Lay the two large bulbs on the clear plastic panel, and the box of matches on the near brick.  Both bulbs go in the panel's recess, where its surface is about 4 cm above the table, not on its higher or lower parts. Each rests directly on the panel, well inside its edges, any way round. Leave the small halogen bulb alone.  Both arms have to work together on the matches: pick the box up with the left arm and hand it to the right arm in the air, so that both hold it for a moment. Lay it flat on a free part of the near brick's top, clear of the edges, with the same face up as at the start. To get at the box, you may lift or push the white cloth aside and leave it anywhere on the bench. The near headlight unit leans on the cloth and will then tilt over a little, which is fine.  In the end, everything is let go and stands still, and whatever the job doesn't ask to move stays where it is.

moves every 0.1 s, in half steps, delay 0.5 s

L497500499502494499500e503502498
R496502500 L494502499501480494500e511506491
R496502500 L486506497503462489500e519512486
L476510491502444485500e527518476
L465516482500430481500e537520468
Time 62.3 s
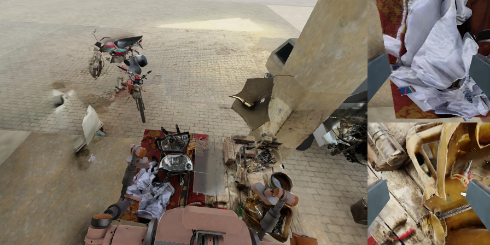C546 R630781349503595530567521429078e610773278 L426778388502600501600498491078e414759327

L457526473497418480500e543522464
L449536459493410481500e547522459
L445544442490406480500e551520457
L445550426486402481500e551518454
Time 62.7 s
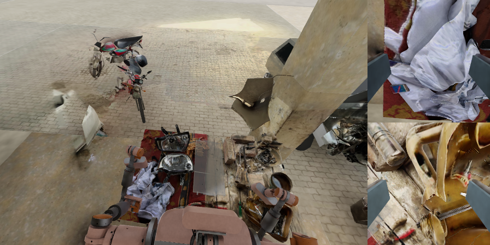C546 R630781349503595530567521429078e610773278 L423779387507600503599493513078e416760325

L449554414481406484500e550514455
L455554408480412487500e549512458
L463550407479422489500e545508463
L473542415481434493500e538506467
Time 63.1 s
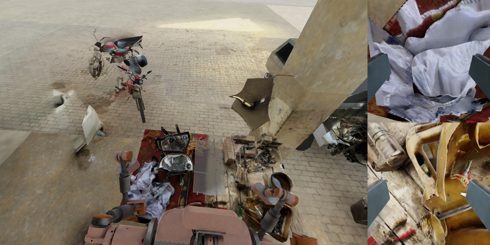C546 R630781349503595530567521429078e610773278 L411786378518598508563483576078e426765316

L484530432485452495500e529504475
L492518458493474497500e518502484
L498506485499490498500e509500492
hold
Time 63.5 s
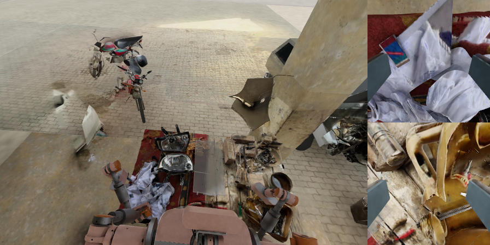C546 R630781349503595530567521429078e610773278 L401797360523597506500493600078e435768308

hold
hold
hold
R500500500500500500468 L506506501500500500476
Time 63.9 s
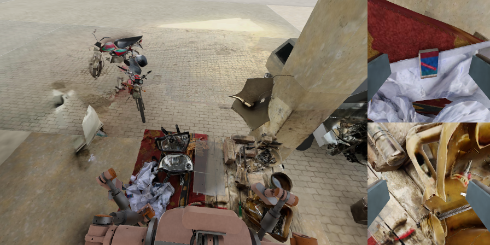C546 R630781349503595530567521429078e610773278 L399802350524597505477500597078e439768304

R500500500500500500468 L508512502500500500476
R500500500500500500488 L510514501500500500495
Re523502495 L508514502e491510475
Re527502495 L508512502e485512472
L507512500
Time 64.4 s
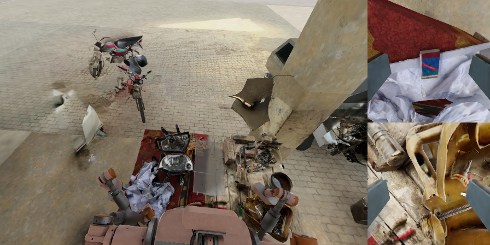C546 R630781349503595530567521429068e610773278 L399802350524597505477500597069e440768304

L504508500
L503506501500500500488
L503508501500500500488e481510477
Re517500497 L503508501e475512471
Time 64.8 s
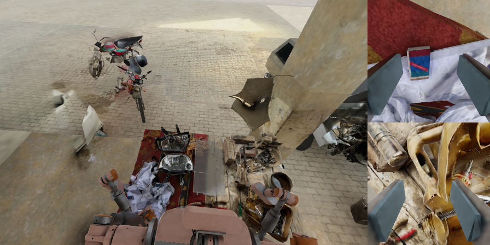C546 R630780350503595531566521428045e612773278 L402805351525597505476501597054e440769301

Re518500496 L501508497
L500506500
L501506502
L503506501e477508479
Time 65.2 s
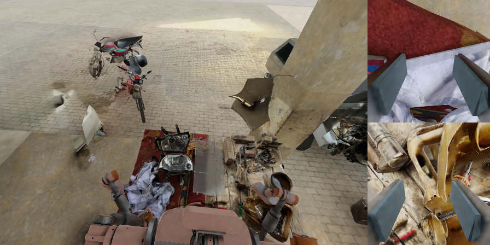C546 R630780350503595531567521429045e614773278 L403806351524597506476500597044e439770299

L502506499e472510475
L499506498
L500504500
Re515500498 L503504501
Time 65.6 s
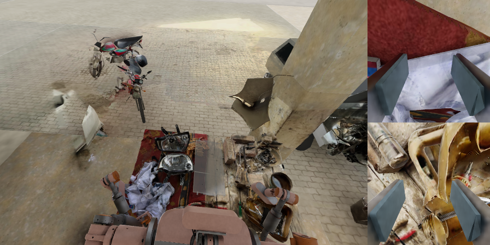C546 R630780350503595531567521429045e616773277 L403808351524597505477500597042e436772295

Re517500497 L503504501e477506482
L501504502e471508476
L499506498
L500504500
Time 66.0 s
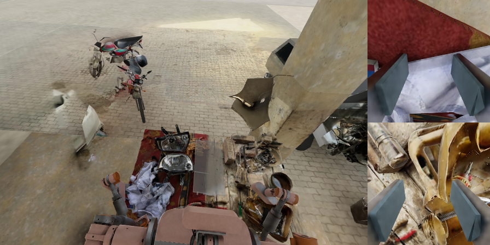C546 R630780350503595531567521429045e616773277 L403809351524597505477501597042e433773291

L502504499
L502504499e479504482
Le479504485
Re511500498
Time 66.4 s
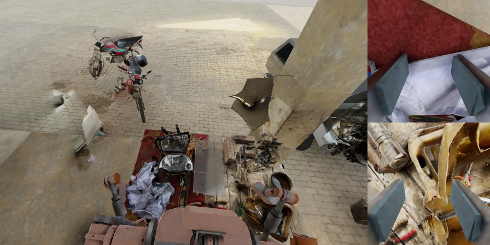C546 R630780350503595531567521429045e618773277 L404810351524597505476501597042e430774289

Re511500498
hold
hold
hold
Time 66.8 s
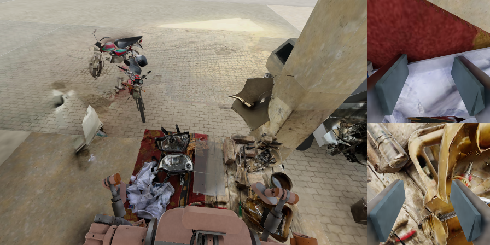C546 R630780350503595531567521429045e618773277 L404811351525597505476501597042e428774287

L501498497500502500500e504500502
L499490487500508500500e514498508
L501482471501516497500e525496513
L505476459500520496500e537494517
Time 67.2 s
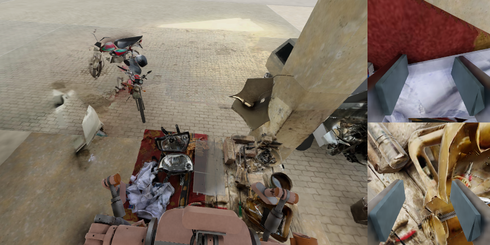C546 R630780350503595531567521429045e619773277 L404811351525597505476501597042e428774287

L510474451499520494500e543492520
L516474450499520491500e543490520
L520476452501518490500e539490518
L520480460502514492500e533492512
L515488474501508494500e521494508
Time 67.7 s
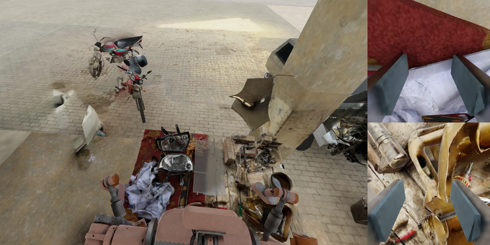C546 R630780350503595531567521429045e619773277 L403809346525597503486501599042e431774288

L506496491e508498505
L502498499
hold
hold
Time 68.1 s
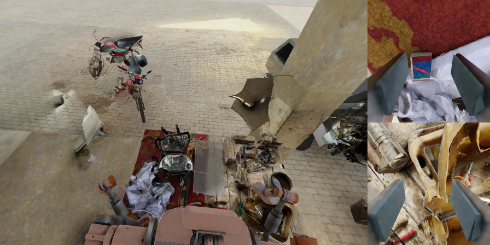C546 R630780350503595531567521429045e619773277 L406804336531595498503501600042e438772292

hold
L503518501499502503500e502504480
L513552501499504510500e508510441
L521558499499504510500e510508433
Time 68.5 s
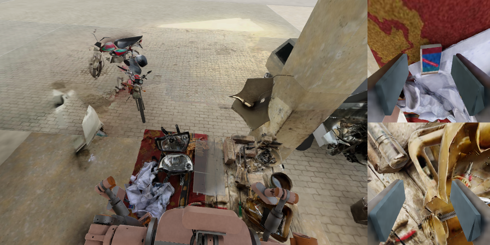C546 R630780350503595531567521429045e619773277 L408802334533595498505500600042e441772292

L516530495e506504464
L505508497
hold
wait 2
L500500500500500500495
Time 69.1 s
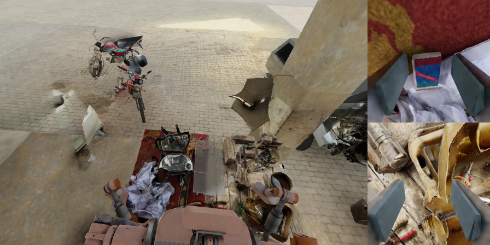C546 R630780350503595531567521429045e619773277 L410810334528596497507501600042e442773284

L500500500500500500495
L500500500500500500494
L500500500500500500494
L500500500500500500494
L500500500500500500494
L500500500500500500494
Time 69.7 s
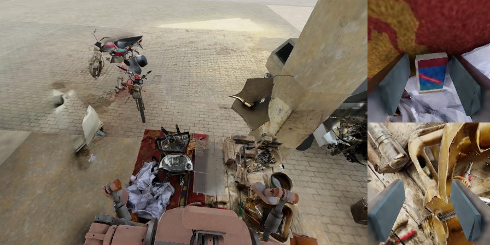C546 R630780350503595531567521429045e619773277 L410811334528596497507501600038e442773283

L500500500500500500494
L500500500500500500494
L500500500500500500495
L500500500500500500495
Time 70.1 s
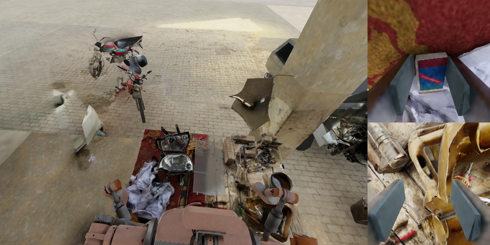C546 R630780350503595531567521429045e619773277 L410811334528596497507501600027e442773283

L500500500500500500507
hold
hold
hold
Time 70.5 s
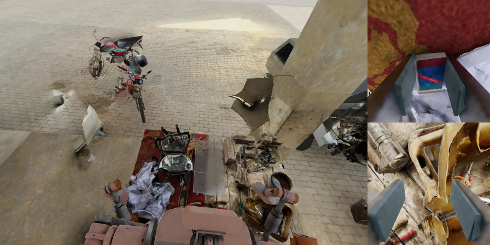C546 R630780350503595531567521429045e619773277 L410811334528596497507501600025e442773283

L495484508497498502500e497498518
L488444526491490508500e493490568
L482394542485478514500e490478620
L485362547483470515500e488462647
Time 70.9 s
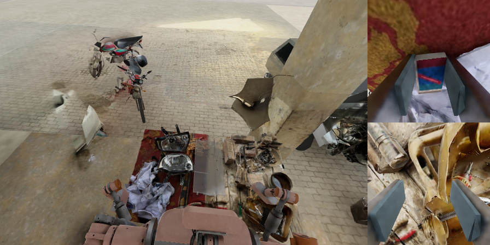C546 R630780350503595531567521429045e619773277 L410811334528596497507501600025e442773284

L492364540487468513500e486454636
L498404527491478508500e491462591
L500458512498492504500e497482540
L499490503
hold
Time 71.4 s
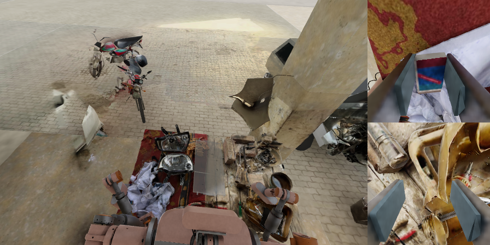C546 R630780350503595531567521429045e619773277 L408796339522597490495511599025e441770298

hold
hold
L514498538504506500500e507492512
L553492623517518501500e521478534
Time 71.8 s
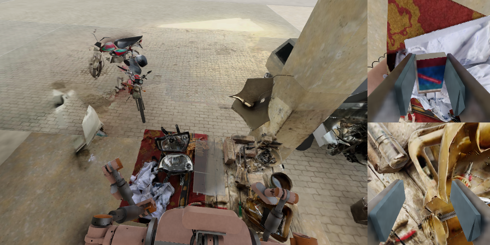C546 R630780350503595531567521429045e619773277 L408780344518598488481515597025e440763316

L593480680526528500500e532466548
L592476648522526498500e528468541
L547486565509514499500e512486519
L513496513
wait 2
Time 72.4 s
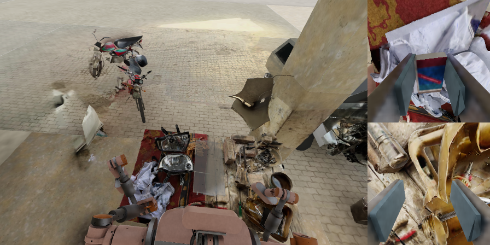C546 R630780350503595531567521429045e619773277 L417778365516599497490505599025e442761319

hold
L503498505e500500500
L518492522504502500500e500498504
L541486543509506499500e503494508
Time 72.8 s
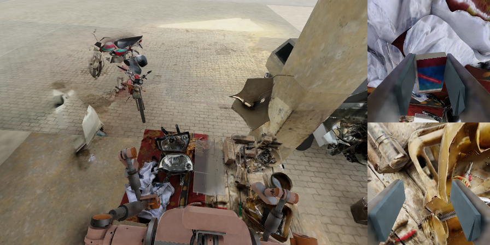C546 R630780350503595531567521429045e619773277 L424776374517598500497500600025e445758324

L566478560512510497500e506490513
L588470570515514498500e504486518
L614464573514516496500e507484522
L637460568513518494500e507480526
L655458556512520493500e510478527
L671458540511520491500e511476529
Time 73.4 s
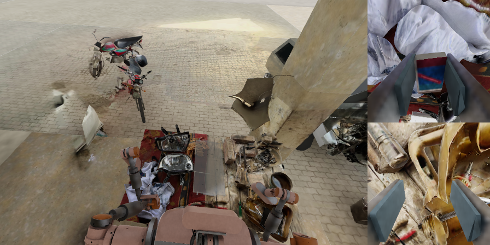C546 R630780350503595531567521429045e619773277 L429775379518598503499497600025e445757325

L682462516506520491500e511474529
L685470491503520493500e514472529
L679478469499520494500e515470528
L668490447493518497500e514470527
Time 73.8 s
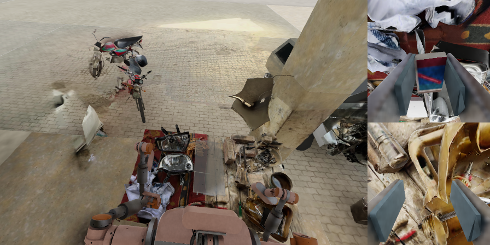C546 R630780350503595531567521429045e619773277 L459766395523597512509486599025e446753330

L651500432490514499500e515470524
L630510421489512502500e514474522
L608520416489508505500e513476518
L586524418487506506500e512478516
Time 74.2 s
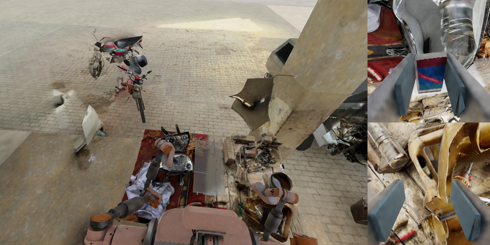C546 R630780350503595531567521429045e619773277 L492760396530595511518483597025e448748336

L565526427490504506500e510480513
L546524438493502507500e508484509
L530520453493502507500e507488507
L515512474495502503500e503492505
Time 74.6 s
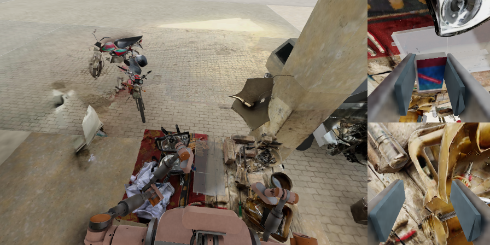C546 R630780350503595531567521429045e619773277 L523761382531595501525490596025e451742341

L506504491e501498502
hold
hold
hold
